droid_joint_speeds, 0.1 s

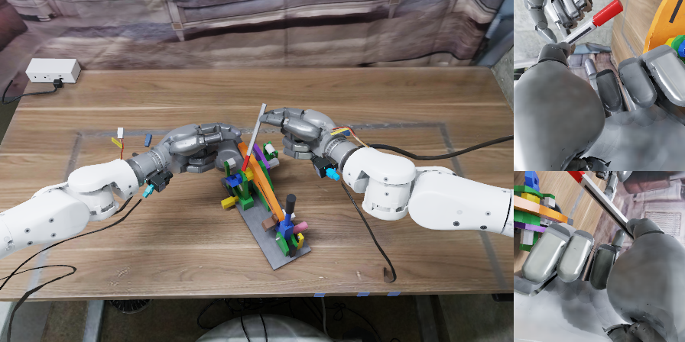R joints 11 -67 -91 -130 91 1 -36, 567 1 295, 25 97 -5, -68 21 71, 7, tips -36 -153 231, -37 -171 232, -14 -141 137, 7 -140 130, 21 -146 122. L joints -5 70 94 -106 -85 -10 -6, 549 60 260, -16 -98 12, 70 -20 -68, 28, tips -59 152 219, -60 189 219, -25 149 131, -6 151 126, 10 156 118. Camera 37 28 877, 57 -1 -82, -3 -100 0

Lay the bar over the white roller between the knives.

[0.00, -0.01, 0.00, -0.01, -0.01, 0.00, -0.01, 1.00, 0.000, 0.000, 0.000, 0.000, 0.000, 0.000, 0.000, 0.000, 0.000, 0.000, 0.000, 0.000, 0.000, 0.000, 0.000, 0.00, 0.02, -0.01, -0.01, 0.00, 0.00, 0.00, 0.72, 0.000, 0.000, 0.000, 0.000, 0.000, 0.000, 0.000, 0.000, 0.000, 0.000, 0.000, 0.000, 0.000, 0.000, 0.000]
